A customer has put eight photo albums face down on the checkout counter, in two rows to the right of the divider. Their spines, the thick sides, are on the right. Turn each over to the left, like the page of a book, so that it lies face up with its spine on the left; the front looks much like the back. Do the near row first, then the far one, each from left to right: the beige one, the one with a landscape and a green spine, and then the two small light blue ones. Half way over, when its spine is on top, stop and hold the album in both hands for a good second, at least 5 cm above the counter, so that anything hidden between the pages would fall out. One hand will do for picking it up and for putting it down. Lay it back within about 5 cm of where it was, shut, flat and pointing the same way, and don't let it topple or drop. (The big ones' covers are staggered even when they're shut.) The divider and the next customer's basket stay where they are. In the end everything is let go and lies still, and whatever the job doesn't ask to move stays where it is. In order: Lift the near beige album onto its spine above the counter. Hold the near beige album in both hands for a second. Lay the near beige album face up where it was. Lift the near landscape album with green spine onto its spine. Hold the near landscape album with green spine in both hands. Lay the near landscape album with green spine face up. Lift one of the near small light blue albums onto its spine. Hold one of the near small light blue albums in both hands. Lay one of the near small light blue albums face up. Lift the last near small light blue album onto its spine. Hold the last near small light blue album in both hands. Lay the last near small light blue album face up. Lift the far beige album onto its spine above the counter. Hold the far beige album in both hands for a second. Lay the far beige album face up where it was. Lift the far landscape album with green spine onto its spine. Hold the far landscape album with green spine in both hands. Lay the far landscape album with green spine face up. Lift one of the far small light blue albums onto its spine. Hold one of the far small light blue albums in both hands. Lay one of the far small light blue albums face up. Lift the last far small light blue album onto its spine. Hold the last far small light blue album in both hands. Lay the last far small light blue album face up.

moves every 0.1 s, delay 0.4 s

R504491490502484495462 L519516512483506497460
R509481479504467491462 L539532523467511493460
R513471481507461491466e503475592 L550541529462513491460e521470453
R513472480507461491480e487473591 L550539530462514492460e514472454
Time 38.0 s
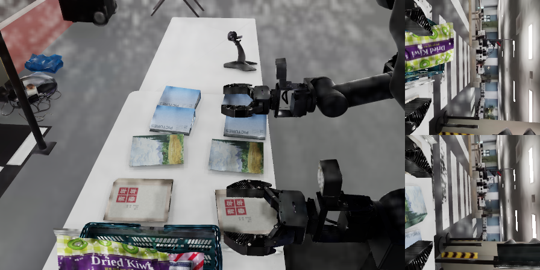C539 R508635462401505511511503599099e653605461 L503624348401505512512502599100e651603333

R512474479508461492495 L550538533463517493475
R510474480508462492500 L549539532464516493485
R509475481510461493500 L549540530464518493495
R508474481511461496500 L550539532465520493500
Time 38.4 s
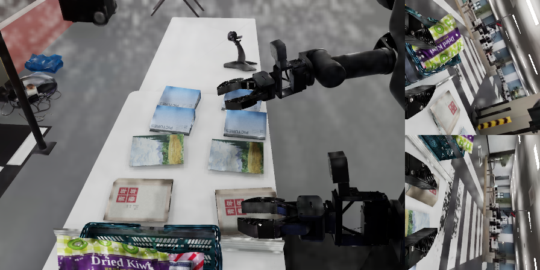C539 R513628452410521461460500592062e652598487 L520639357405524521530550581053e657595321

R508478483511462497500 L549540531465522494500
R509481481512462497500 L549542531466523494500
R508483481513462498500 L541543525473519495500
R507482481512461500500 L533542521480516496500
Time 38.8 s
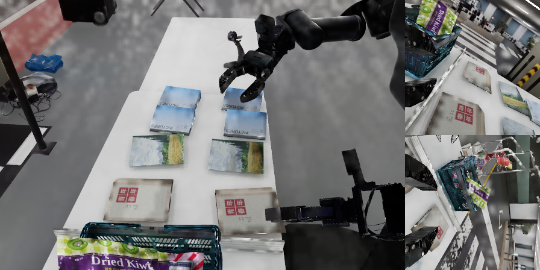C539 R519620443443534425420499560062e637589511 L537653367413542525549578540039e660589313

R507482480512461500500 L518526511489509498500
R507481478512461500500 L506509504497503499500
R501487485507478501500
R495494494501494501500
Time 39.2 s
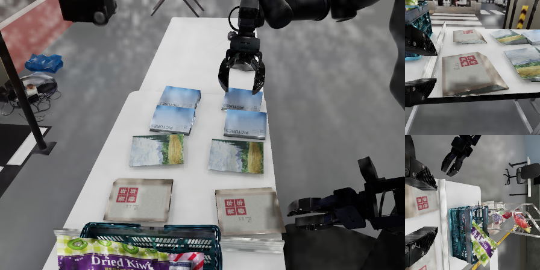C539 R525612435499552414400498500062e606581520 L556672378425560526558580483039e658590311

R498500501
hold
hold
hold
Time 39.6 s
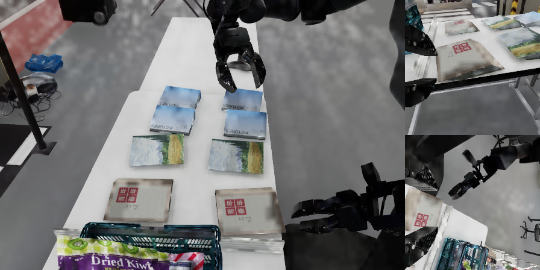C539 R527607429526560424406500467062e586581515 L558674379426562527558579479039e657591312

hold
L496510502
L493520503
L491525503
L492526503
L493519502
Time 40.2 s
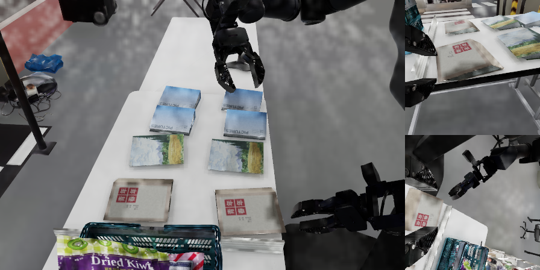C539 R527607429527560424406500466062e586581515 L558674379426562527558579479039e657592312

L495512501
L492505503
L489503504
L487501505
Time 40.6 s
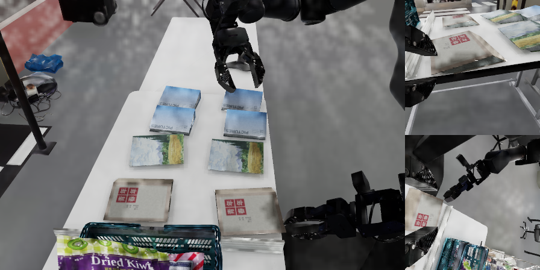C539 R527607429527560424406500466062e586581515 L554684381426562527558579479039e653597316

L487501505
L490497504
L493494502
L495487500501500503500
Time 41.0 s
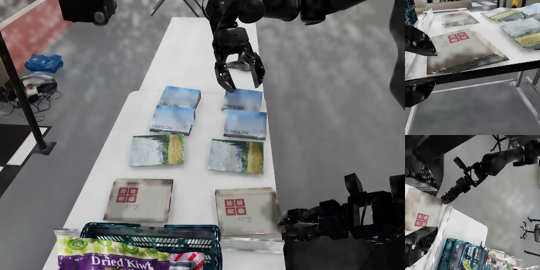C539 R527607429527560424406500466062e586581514 L550686382426562527558579479039e651599318

L495482499502500505500
L498481498502499506500
L499480499502499507500
L500483499502500507500
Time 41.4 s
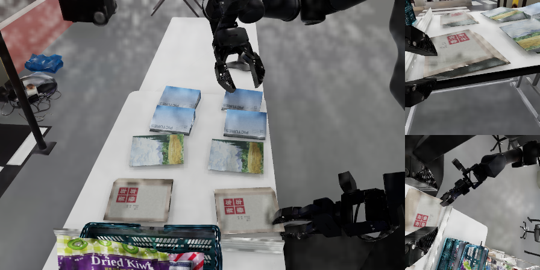C539 R527607429527560424406500466062e586581514 L547684383426561527557579479039e650600318

L500485499502500507500
L499491499501500504500
L500496499
L499498499
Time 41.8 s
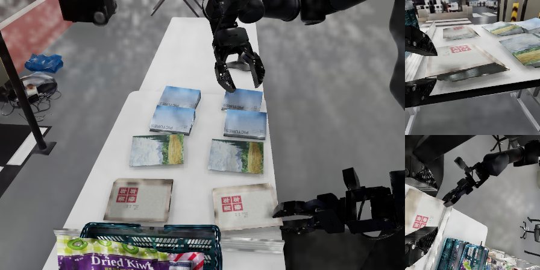C539 R527607429527560424406500466062e586581514 L547676383420553529550585482039e652598317

hold
hold
hold
L502502504493496503489
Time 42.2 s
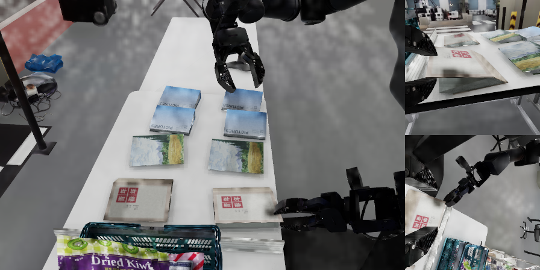C539 R527607429527560424406500466062e586581514 L547674383419550529547586483039e653597317

L506506509486493505489
L508511516488493503492
L502512512490495503500
L493511507494497502500e485513514
L489512504e480513500
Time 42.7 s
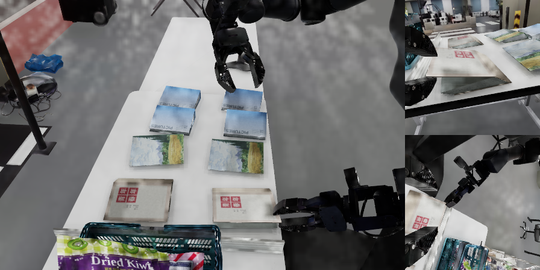C539 R527607429527560424406500466062e586581514 L546674383416549522545587478034e653598320

L491506502500501500471
L499503501500501500471
L504502500500500499480
L505502499500500499489
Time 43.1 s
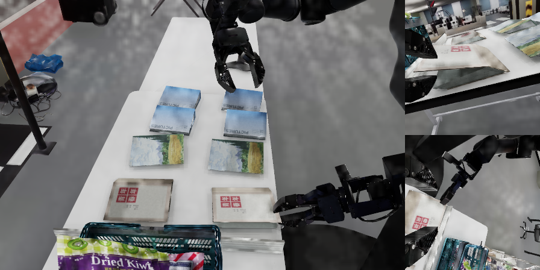C539 R527607429527560424406500466062e586581514 L545678386413548511543585471029e652603332

L506498499500500499489e495501489
L506494499500500499489e494500486
L501486499510496500490
L498480497521491502490
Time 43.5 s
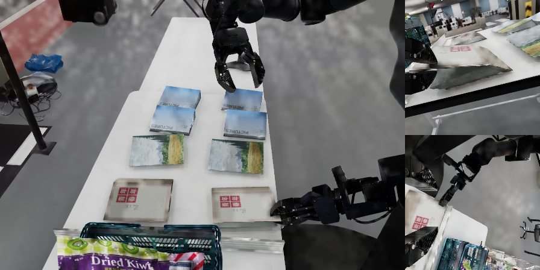C539 R527607429527560424406500466062e586581514 L544678386412547511542586471011e650604331

L497477493525490502491
L497477491526491501495
L496475491529493499500
L494473492531495499500
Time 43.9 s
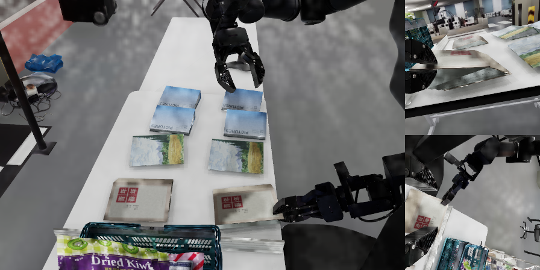C539 R527607429527560424406500466062e586581514 L545673386411544512543589487006e650602326

L493472491531496499500
L492471490530496499498
L493471491531499498498
L494472492531502497498
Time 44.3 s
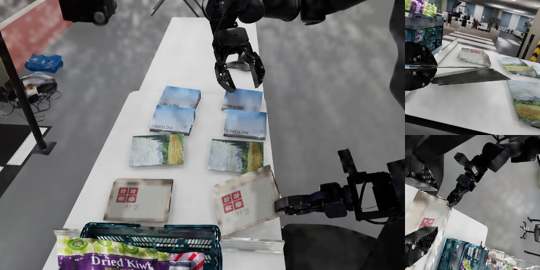C539 R527607429527560424406500466062e586581514 L544664383411540521545585529002e654597319

L494474492528507497499
L495476494527510497499
L496481494524514496499
L496484495522517496499
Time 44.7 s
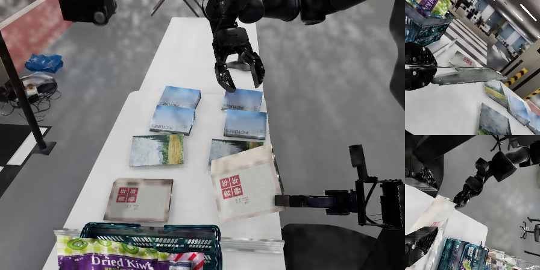C539 R527607429527560424406500466062e586581514 L542655381412533534547564561002e654592309

L496486495519519497499
L497488497518521497499
L498489498517522497499
L497489498517522498499
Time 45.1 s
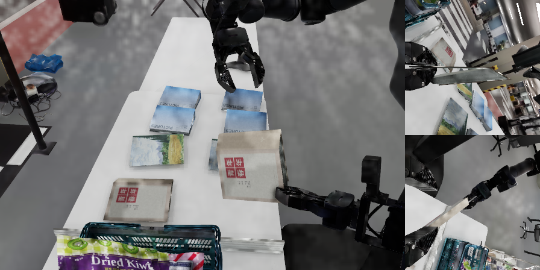C539 R527607429527560424406500466062e586581514 L542645380424519563565529570002e644588296

L497490498517522498499
L497490498517521497498
L496494499510512499498
L496499500503502501498
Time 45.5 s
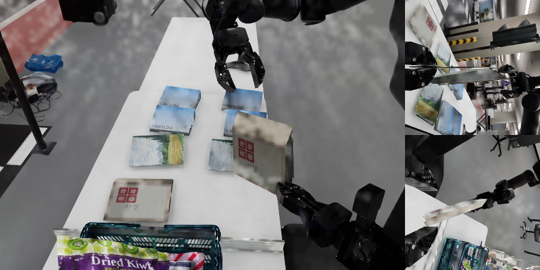C539 R527607429527560424406500466062e586581514 L542640380450502587586509550002e631591292

hold
hold
hold
hold
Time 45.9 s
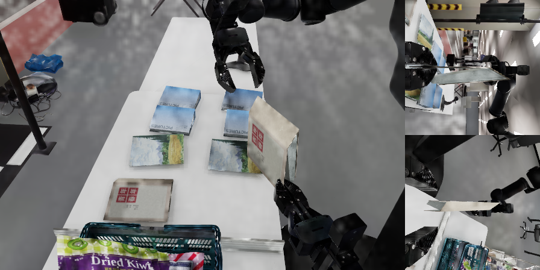C539 R527607429527560424406500466062e586581514 L542638379467490594594500533002e621597295

R505511487
R510521474
R516527466
R515526467
R515526467
R515526467
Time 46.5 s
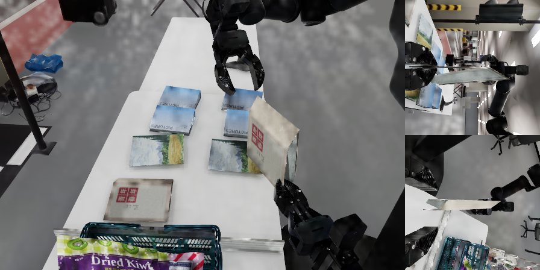C539 R528611424526560424406500467062e586583513 L542637379467489594594500534002e621597295

R511517479500500500460
R506507490500500500460
R502503497500500500460
R502502497500499500476
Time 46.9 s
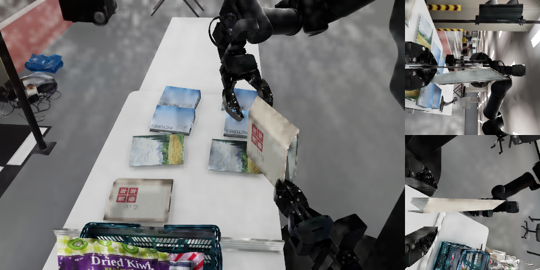C539 R533622411526560424406500467062e586588508 L541637379467489594594500534002e621597295

R501501498500500500484 L501500502
R501501498500500500484 L501499502
R501501498500500500484 L502499501500501500514
R501500498 L502499500500501500507
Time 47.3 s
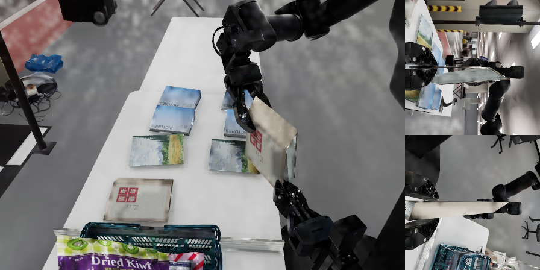C539 R534624409527560425406500467029e587590507 L541637379466489593594500534002e621597295

R501500498 L504500491500501500505
R500499498 L508501483
L507499480494500497540
R498500502 L506496481488499495540
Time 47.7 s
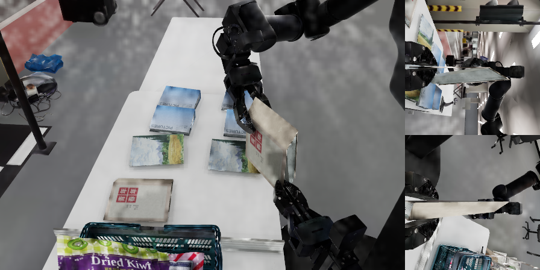C539 R534624409527560425406501467029e587590506 L541638378466490594594500534008e621596294

R499499502500500501486 L505481492480500493540
R500499500500500500488 L505472502474500490524
R501499499500500500488 L505465506475502491513
R501499499500499500488 L509478510485503494506
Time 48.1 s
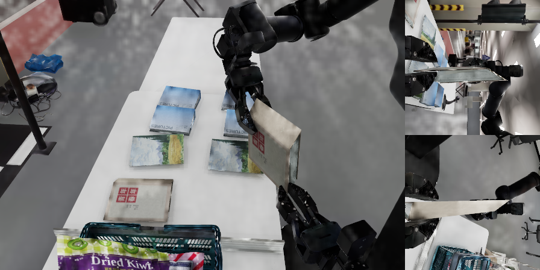C539 R535624408527560425406500467025e587591506 L544636373467494594594500533026e620589289

L510483510486503494500
L505490502487500494500
L507481504481502493500
L505477502475500490500
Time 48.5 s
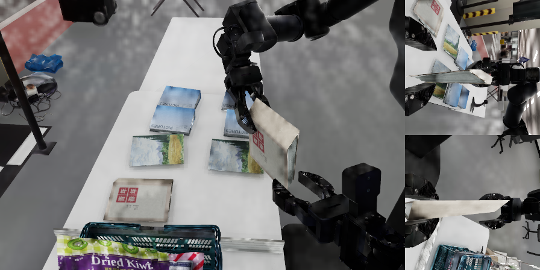C539 R534624409527560425406500467024e587590506 L544625373468530590594501533058e602548271

L504470508473502491500
L503474510473501492500
L499494517484502496500
L496514522495503500500
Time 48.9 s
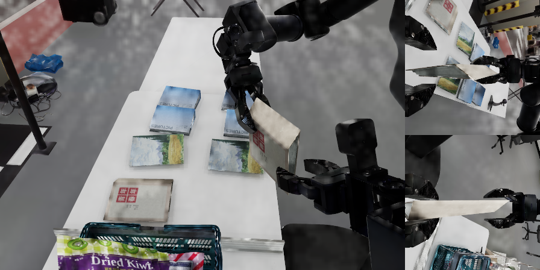C539 R534624408527560425406500466024e586590506 L545618374472556578594499534059e582516281

L492528520
L490528521
L493519513500500500460
L496510505499500500460
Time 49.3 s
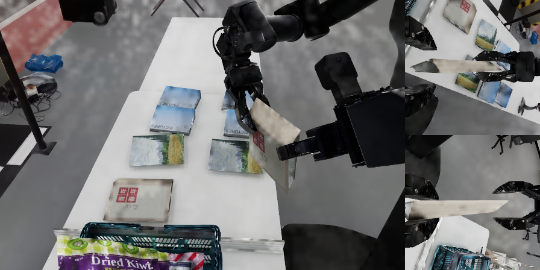C539 R534624408527560425406500466024e586590506 L545613379478574563594500533059e574493299

L496505500499499501461
L497504500499500501479
L499503500499500500487
L499502500499500500487
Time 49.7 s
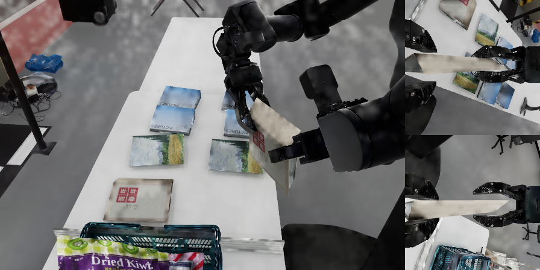C539 R535624408527560425406500466024e586590506 L543622386479574564594499533032e562502301

L500502500500500500487
hold
hold
hold
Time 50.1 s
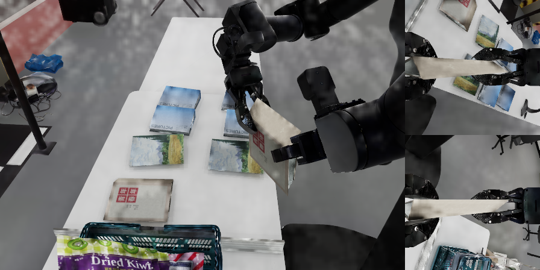C539 R535624409527561425406501466024e586590506 L542623386478574563594500534024e561503301

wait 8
R500499499499500500538
R500499499499500500538
R500502501501500500531
R500503502501501500513
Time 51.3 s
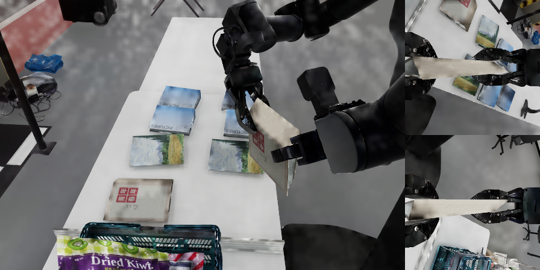C539 R535624409527561425406501466024e586590506 L542623386477574563594500534024e561503301

R501502501
R501501501
hold
hold
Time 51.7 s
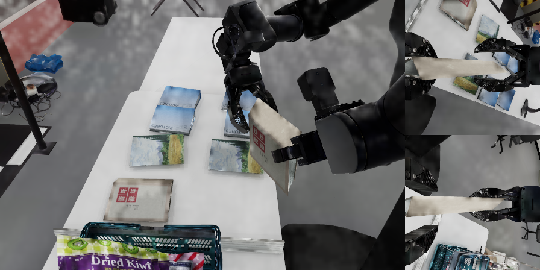C539 R534624408526560424406499467059e586591506 L543623386478574563594499534024e561504301

R495489515
R490478528
R484472535 L499502501502496498490
R484472534 L498505503505491495490
R484473535 L498510507510484491490
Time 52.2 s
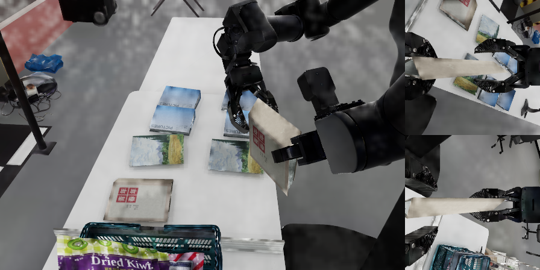C539 R535623410527560425406501466060e587589508 L543623386478574563594499534024e561504301

R485473535 L498513509513479489490
R490483521 L500515509514478488490
R494494507e497489506 L500515510514478487490
Re497491505 L499515510514478487490
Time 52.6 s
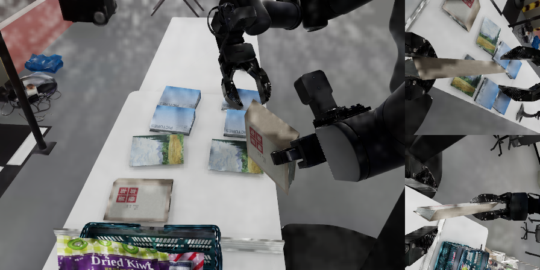C539 R530613422527560425406500466060e587585512 L542624387475572565591493542024e560509298

L499514510514478487490
L500514509513477487490
L500514510513478488490
L501515511514478488490
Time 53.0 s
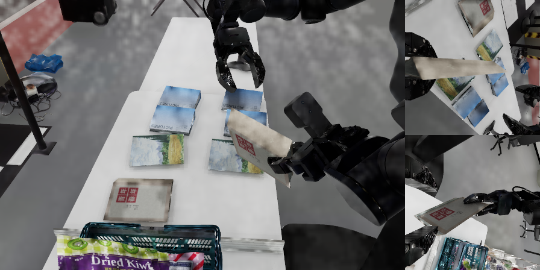C539 R527607429526560424406500467060e586580515 L541630391465564568570470564024e560527291

L500516509514478487490
Re498493504 L501516510514478487490
Re498492504 L500514511514478488490
L502514511514478488490
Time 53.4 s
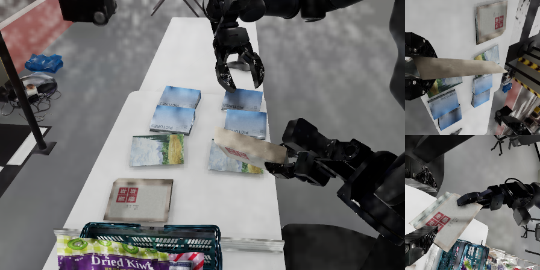C539 R527607429526560425406500467060e586579516 L539635395453558567540447574024e560547289

L501515510514478488490
L501515511514478488490
L500514511515479488490
L500518511515479488490
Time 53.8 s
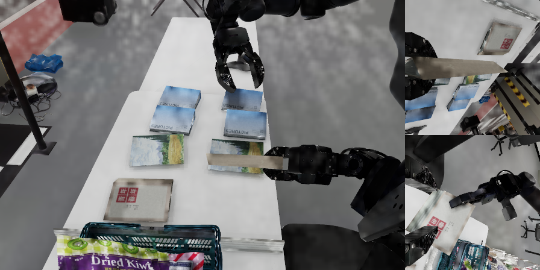C539 R527608429526560425406500467060e586578517 L538641398442555561505428570024e562567294

L498522510514478489490
L499526508510484492490e539536511
Re498494503 L499529505506490495490e537526505
Re498494503 L498533499502495498490
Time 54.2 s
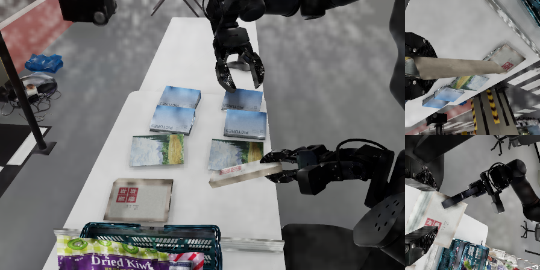C539 R527608429526560425406500467060e586577517 L538648401434555552472419551024e568585302

L499532500
L500524499500500500514
L501517499500500500512
L503518498500500500521
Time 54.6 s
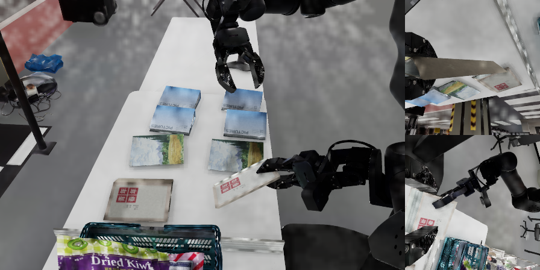C539 R527607429526560424406500467060e586576517 L537659404431556545455417534024e581598306

L506521498500500500515
L506524498500500500522
L504524499500500500516
L502524498500500500517
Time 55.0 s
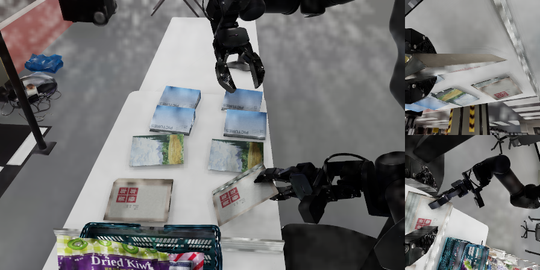C539 R527608429526560425406500467060e586576518 L537668404430556545455417533035e586601307

L501523499500500500511
L502516498496499493508
L504508497494498487500
L505503497494499485500e487495500
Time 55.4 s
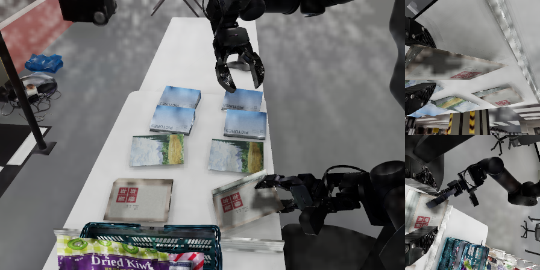C539 R527607429526560425406500467060e586576518 L539679403430555545455417533059e588603308

Re499495502 L507504497494499485500
Re498495502 L516502491496499492500
L525500486
L534502482
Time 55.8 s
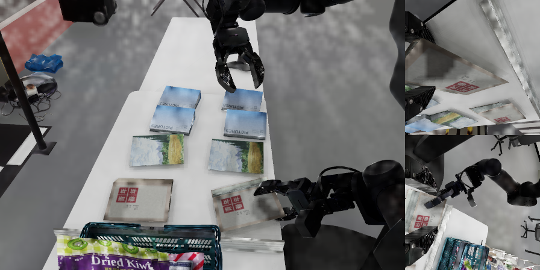C539 R527607429526560425406500467060e586575518 L540684402439569539443427538067e587603309

L533501482
L521500491
L510501498
L501499501
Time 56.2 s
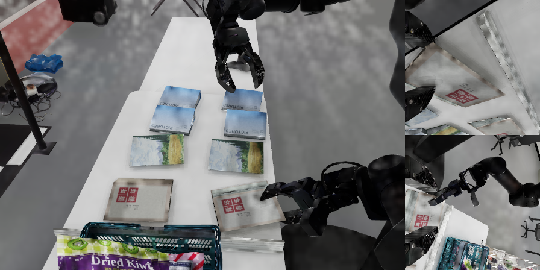C539 R527608429526560425406500467060e585575518 L546685397443574535438433540067e587602307

hold
hold
hold
hold
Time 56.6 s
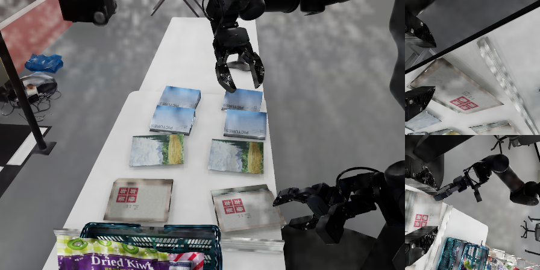C539 R527607429526560425406500467060e585575518 L553685393443574536438433540067e589600305

hold
L500480506492513506500
L499460511483526513500
L498462518479534518471
L499476517477536519471e448478521
L496486515475535521477e459478518
L494491515476534522492
L493491518476535522500
L492491516476534522500
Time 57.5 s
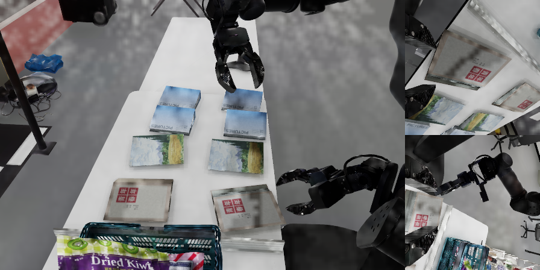C539 R527607429526560425406500467060e585575518 L553671400443572540471437572054e572595311

L492491519477534522500
L495492519477534522500
L495493519477533524500e476471530
L495495519477533524500e482474528
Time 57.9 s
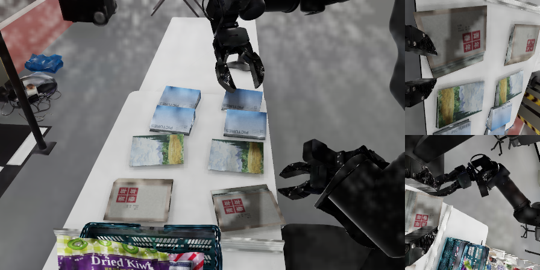C539 R527607429526560425406500467060e585575518 L552667408443569545536472589039e554583321

L494496520478532524500
L493496522479532524500
L494500519478532525500e492479540
L493501519477532526500e498492522
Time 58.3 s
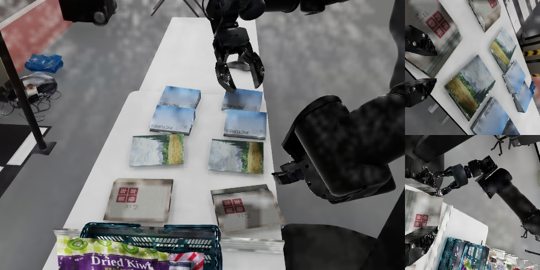C539 R527607429526560425406500467060e585575518 L552666415444567549576518562039e543571336

L495501522478532525500
L496502524480532525500
L497515522480531525500e513534502
L498528521479530525500e521547499
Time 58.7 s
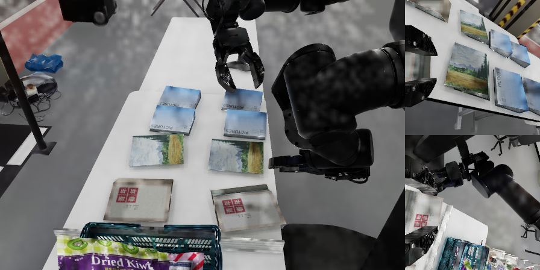C539 R527607429526560425406500467060e585575518 L550666422446564554580560509039e540565349

L500521510488515514500
L501507501497502503500
hold
L498499501
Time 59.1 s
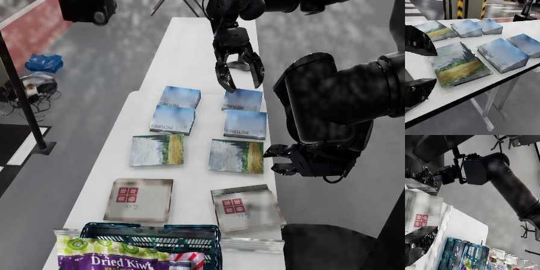C539 R527607429526560425406500467060e585575518 L549672431450562561543579456039e543571352

hold
hold
hold
hold
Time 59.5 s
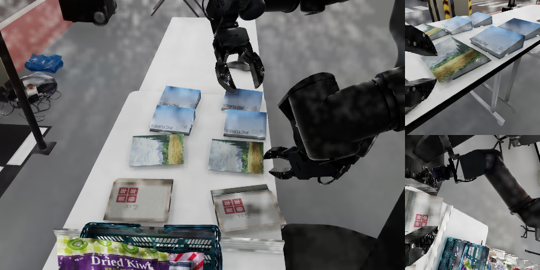C539 R527607429526560425406500467060e585575518 L549673432449562560541578453039e546577352

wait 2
L499511503500499501500
L499521506500497501500
L502527507500496499500e518528499
L502528507500496499500
L499521504
L499513504
L496506505e506509493
L495503508e506509493
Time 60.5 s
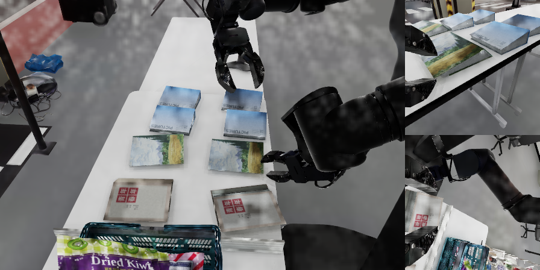C539 R527608429526560425406500467060e585575518 L548682434446561558542579455039e550584352

L494503507
L493503507
L495500504
L496497501e503504490
